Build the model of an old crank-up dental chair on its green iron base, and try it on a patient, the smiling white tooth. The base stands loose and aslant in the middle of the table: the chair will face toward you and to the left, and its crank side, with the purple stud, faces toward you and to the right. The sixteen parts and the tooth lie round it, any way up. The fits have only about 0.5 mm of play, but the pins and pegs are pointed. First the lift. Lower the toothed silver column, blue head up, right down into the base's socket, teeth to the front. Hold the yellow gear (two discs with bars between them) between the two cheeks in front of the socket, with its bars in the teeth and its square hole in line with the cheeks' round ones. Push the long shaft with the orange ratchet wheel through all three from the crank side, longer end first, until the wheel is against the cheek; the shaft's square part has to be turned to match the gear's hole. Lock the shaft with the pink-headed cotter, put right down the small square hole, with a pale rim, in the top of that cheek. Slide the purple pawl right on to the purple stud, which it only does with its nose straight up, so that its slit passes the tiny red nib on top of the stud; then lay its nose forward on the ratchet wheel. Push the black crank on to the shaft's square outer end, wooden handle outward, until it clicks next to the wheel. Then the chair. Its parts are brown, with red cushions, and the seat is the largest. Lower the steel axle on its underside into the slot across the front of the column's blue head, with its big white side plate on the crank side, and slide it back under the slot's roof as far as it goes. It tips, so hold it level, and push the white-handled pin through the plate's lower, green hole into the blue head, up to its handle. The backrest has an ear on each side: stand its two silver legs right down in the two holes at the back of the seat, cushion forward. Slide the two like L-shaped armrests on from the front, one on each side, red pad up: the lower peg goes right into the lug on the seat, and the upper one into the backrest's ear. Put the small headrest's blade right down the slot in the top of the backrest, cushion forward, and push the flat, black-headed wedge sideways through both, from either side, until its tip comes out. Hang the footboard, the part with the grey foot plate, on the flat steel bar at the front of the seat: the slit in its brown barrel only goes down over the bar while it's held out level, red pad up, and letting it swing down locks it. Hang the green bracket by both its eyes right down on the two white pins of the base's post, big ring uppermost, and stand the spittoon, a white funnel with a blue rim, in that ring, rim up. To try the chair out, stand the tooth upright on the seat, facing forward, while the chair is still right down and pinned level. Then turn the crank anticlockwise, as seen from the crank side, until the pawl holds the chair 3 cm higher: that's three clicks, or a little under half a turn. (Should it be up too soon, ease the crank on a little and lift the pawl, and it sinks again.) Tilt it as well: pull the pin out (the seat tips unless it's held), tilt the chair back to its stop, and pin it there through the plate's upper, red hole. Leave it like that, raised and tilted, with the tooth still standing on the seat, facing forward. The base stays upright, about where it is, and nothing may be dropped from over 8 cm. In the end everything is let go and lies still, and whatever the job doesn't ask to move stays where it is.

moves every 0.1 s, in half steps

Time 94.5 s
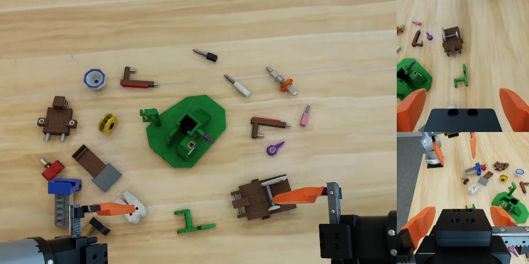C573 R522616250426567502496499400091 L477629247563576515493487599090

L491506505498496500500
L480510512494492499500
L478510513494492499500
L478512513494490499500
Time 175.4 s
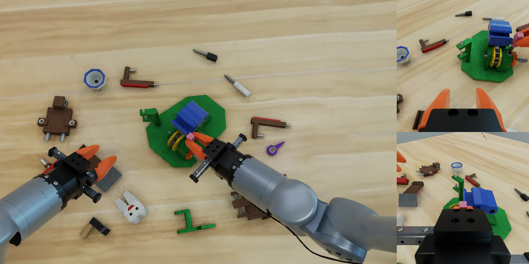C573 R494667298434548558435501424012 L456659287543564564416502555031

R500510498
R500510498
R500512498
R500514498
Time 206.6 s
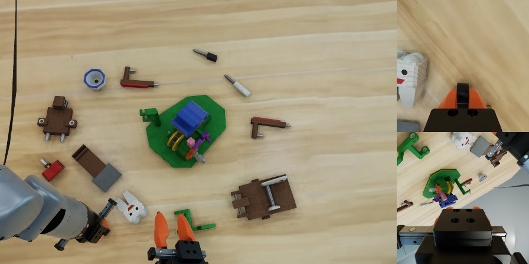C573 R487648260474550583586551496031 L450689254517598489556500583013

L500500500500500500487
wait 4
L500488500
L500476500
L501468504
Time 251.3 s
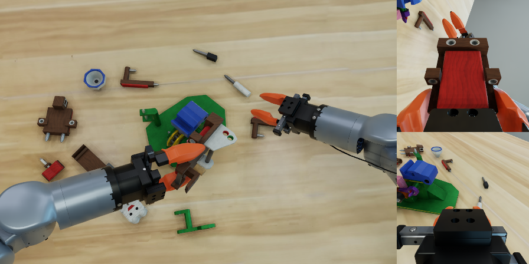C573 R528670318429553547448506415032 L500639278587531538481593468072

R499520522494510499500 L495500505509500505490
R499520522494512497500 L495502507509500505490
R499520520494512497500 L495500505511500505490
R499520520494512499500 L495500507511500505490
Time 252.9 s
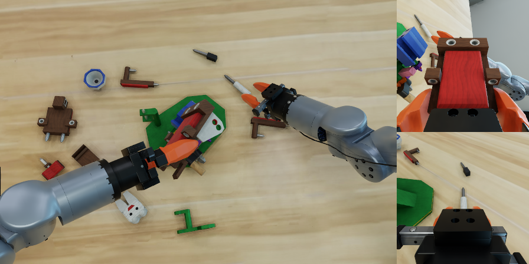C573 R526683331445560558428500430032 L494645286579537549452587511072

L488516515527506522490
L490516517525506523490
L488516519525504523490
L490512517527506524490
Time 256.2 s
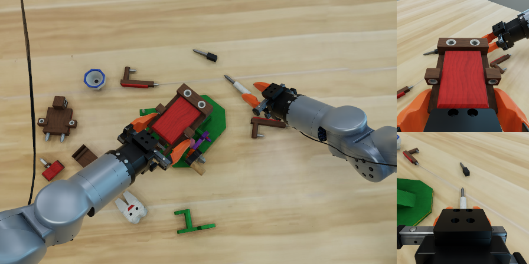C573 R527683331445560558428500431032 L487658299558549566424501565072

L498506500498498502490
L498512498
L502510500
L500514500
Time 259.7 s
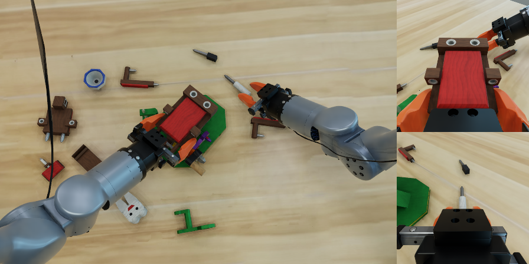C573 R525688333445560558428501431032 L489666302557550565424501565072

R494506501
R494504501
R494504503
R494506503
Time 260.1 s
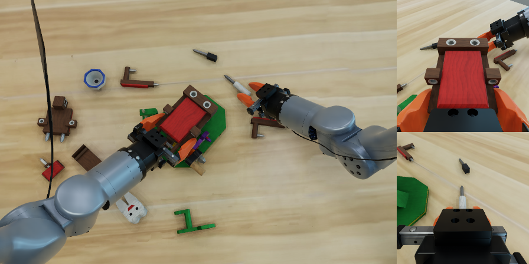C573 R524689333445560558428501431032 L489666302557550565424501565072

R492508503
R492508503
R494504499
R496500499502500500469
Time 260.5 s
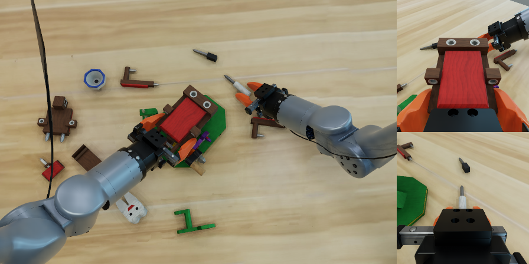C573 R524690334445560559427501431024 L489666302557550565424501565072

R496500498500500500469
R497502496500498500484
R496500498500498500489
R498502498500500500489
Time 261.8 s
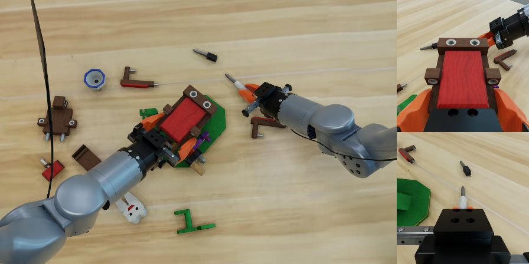C573 R523687333445560558428501431012 L489666302557550566424501565072

R498474486501498504490
R497476479
R498478482501500504490
R497478479
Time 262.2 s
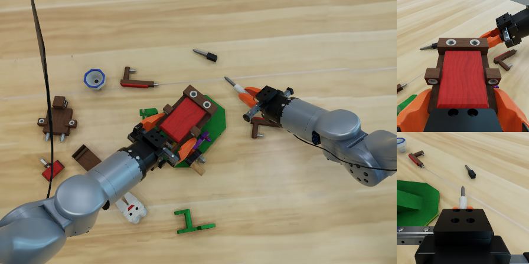C573 R523683329443559558428499430013 L489666302557550566424501565072

R500484488
R498486486502498502490
R499488480
R495484475502498502490
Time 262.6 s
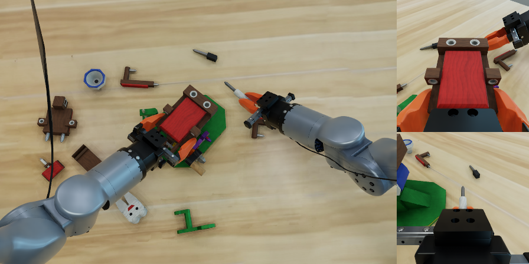C573 R523681324442558557429499429013 L489666302557550566424501565072

R495484477504498502490
R495484477
R497486475502498502490
R495484475
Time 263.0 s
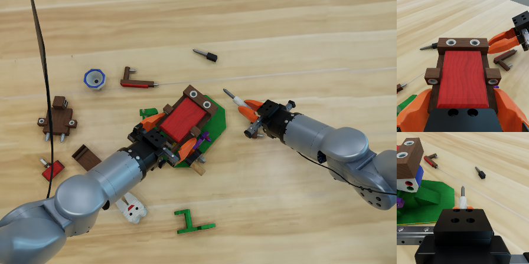C573 R522678319441557557430499428013 L489666302557550566424501565072

R498490486
R496488485504498502490
R497488479
R495488475
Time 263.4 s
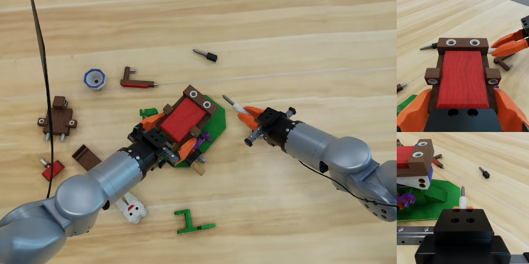C573 R521677315440556557431499428013 L489666302557550566424501565072

R493486475504498502490
R493486475
R495490475502498500490
R495486477
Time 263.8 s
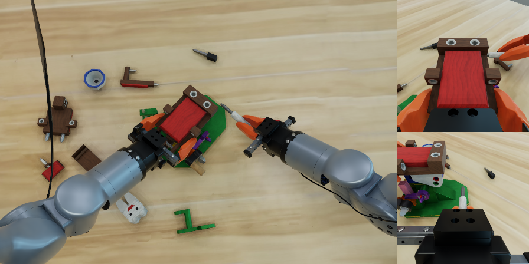C573 R520675309439555557432500427013 L489666302557550566424501565072

R496490485
R496492485502498502490
R496492483
R494490483504498502490
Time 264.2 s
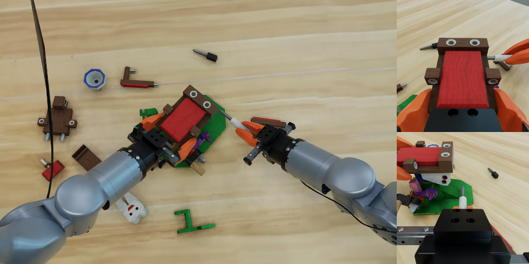C573 R519674306438554557433500426013 L489666302557550566424501565072

R494490487
R496494487
R495492489
R495492489502498502490
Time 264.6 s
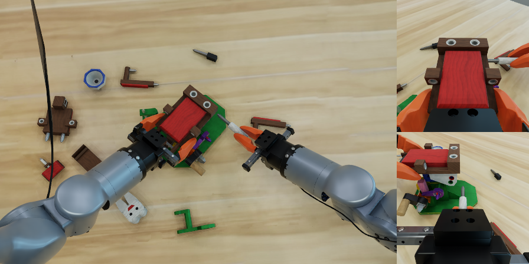C573 R519673303437553557433501426013 L489666302557550566424501565072

R497494490
R497494492
R497492494
R497494494502498500490
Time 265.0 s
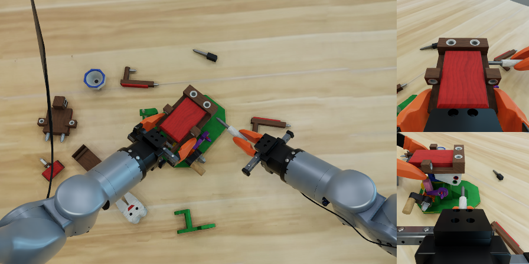C573 R518672301436553556434501425013 L489666302557550566424501565072

R499496496
R494496497
R492496497
R490496497501500504490
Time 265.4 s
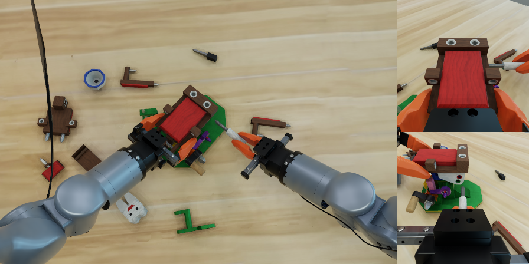C573 R517672300436552556435501424013 L489666302557550566424501565072

R490494497
R495500495
R493500495502498502490
R491498495
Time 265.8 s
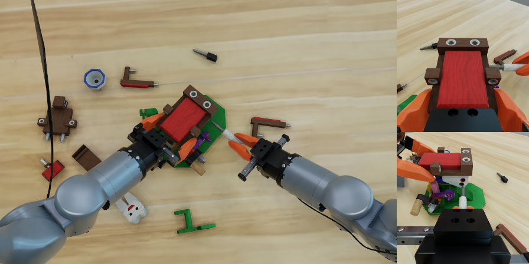C573 R515672299434550556435500424013 L489666302557550566424501565072

R497502496
hold
hold
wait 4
R495498505
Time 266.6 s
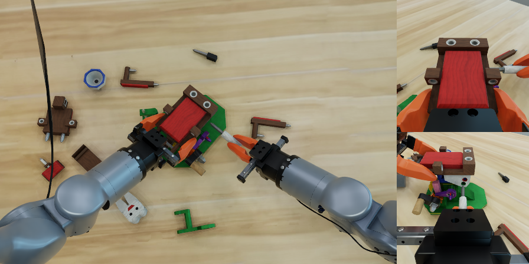C573 R515672298434550556435500424013 L489666302557550566424501565072

R493498509498502500490
R491498511
R489496511
R489498511
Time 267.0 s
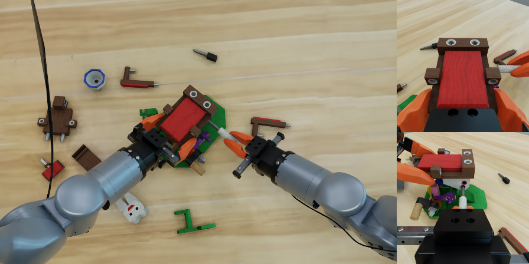C573 R513672300435551556435500424013 L489666302557550566424501565072

R489500511
R493498507
R495500507
R493500507
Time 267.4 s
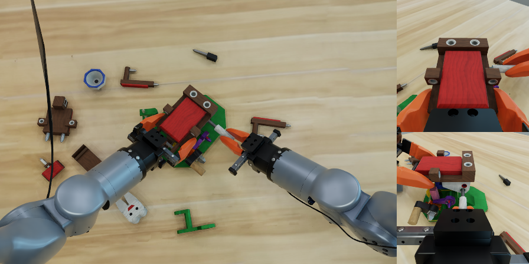C573 R511672302435551556435500424013 L489666302557550566424501565072

R491500509
R491500507
R493500507
R493500507
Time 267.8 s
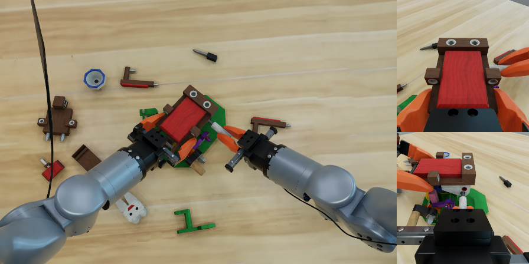C573 R510672303435551556435500424013 L489666302557550566424501565072

R493500507
R493500507
R495500505
R495500505
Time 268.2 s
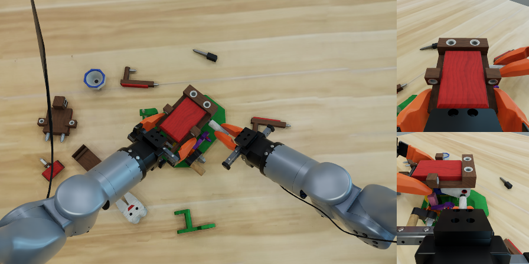C573 R509672304435551556435500424013 L489666302557550566424501565072

R493500507
R493500507
R493498507
R495498505
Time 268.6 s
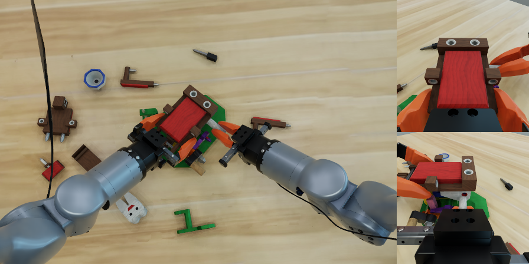C573 R507672305435551556435500424013 L489666302557550566424501565072

R498500504
hold
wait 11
R500500502500500500514 L500500500500500500514
R500500500500500500513 L500500500500500500513
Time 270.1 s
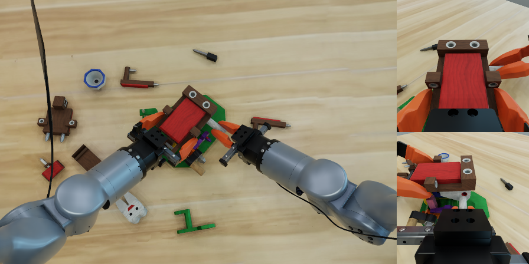C573 R507672305435551556435500424019 L489665302557549566424501565079

R507492495500500500510 L493496491500500500509
R516488486 L484492482
R520484482 L483490478
R511488489 L488496484
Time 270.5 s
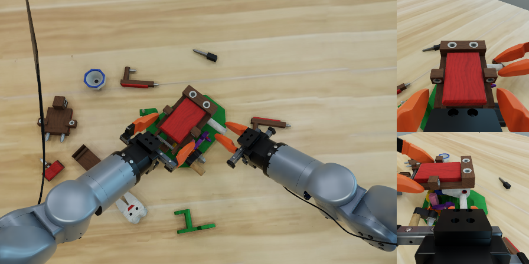C573 R510670303435551556435500424025 L487663300557549566424501565083

R509490493502498500500 L488496486498500502500
R509488491502496498500 L482494484496500503500
R511486489502496496500 L480488481
R511484489502496498500 L482486484498500502500
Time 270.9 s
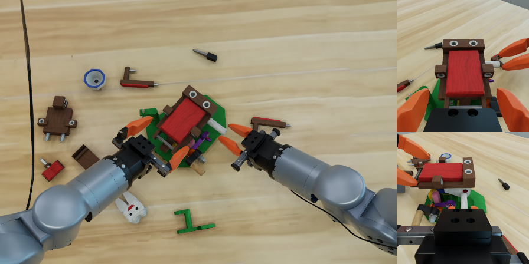C573 R512668301434552555436502423025 L484660297557550565424501565083

R507490493 L487494488
R504494497502494496500 L483496492494498503480
R503492494505490495500 L475498493487496506480
R502488498506490497500 L472490494489496507490
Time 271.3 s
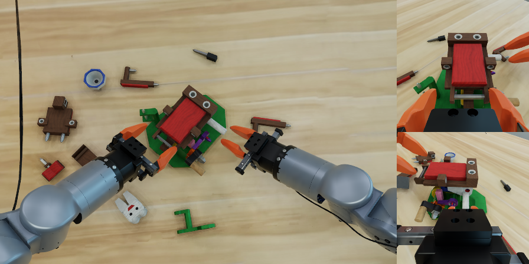C573 R512667300433552553441505419025 L480659295554556563423503563064

R502490496507490495500 L472488494489498505500
R504490497505490495500 L472490494489498505500
R502490498504494499500 L482494500494496503500
R502490500504494499515 L482498500494496503500
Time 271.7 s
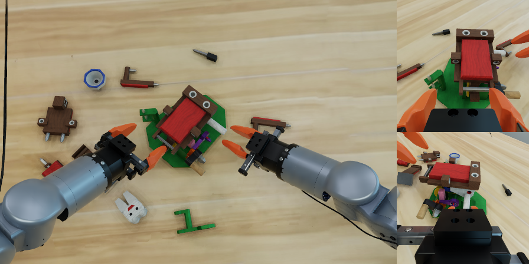C573 R513665299431553550447510416028 L475657294551562560421504562064

R502492496505490495515 L474502499489496505500
R502488498507490495508 L470500500488494502500
R502488496506490497500 L469500502488494502500
R502488496506490497500 L470500500489494505500
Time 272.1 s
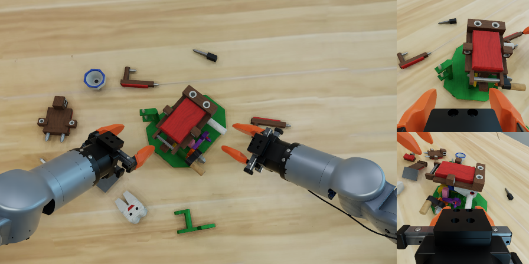C573 R513664298429553546454515413039 L470657294547568556419507558064

R502488496504490497500 L472498500489494505500
R501488496504490497500 L471502502490494503500
R500486498506490497500 L471504504490494501500
R501488496506490497500 L469506502488492502500
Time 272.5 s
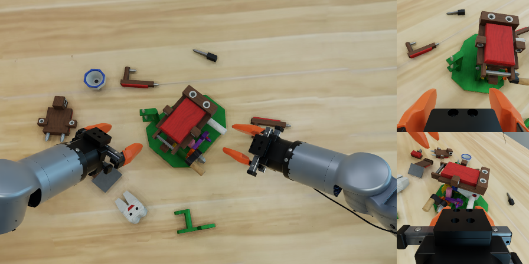C573 R513662297427554543462520410039 L464657294543573553417510554064

R502488496506490497500 L469504504490492503500
R503488494506490497500 L471504504490492503500
R502486496506490497500 L469506502488492502500
R501486494506490497500 L471508504490492503500
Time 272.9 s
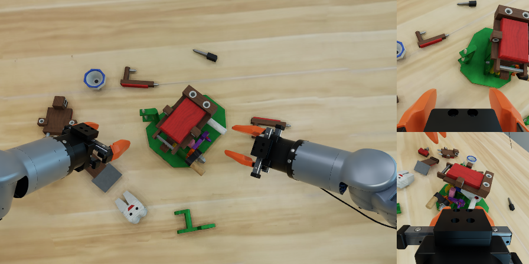C573 R513660295426554539470525408039 L458657295539577550414513549064

R501486496506490497500 L469510506490492503500
R501486494506490497500 L469512504488492502500
R501484496506490497500 L471512504488492502500
R501486494506488497500 L471512504490492503500
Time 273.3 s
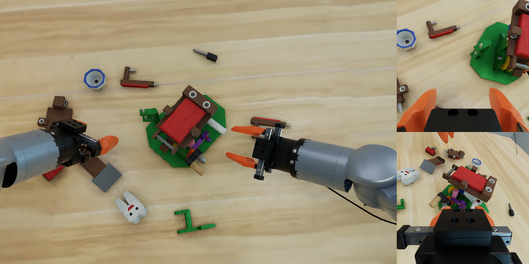C573 R513658294424555535478529407039 L452659296535582546411515543064

R503486494506490499500 L471510504490492503500
R503486494506490499500 L471512504488492502500
R501486494506490497500 L471514504490490503500
R501486496506490497500 L471514504490490503500
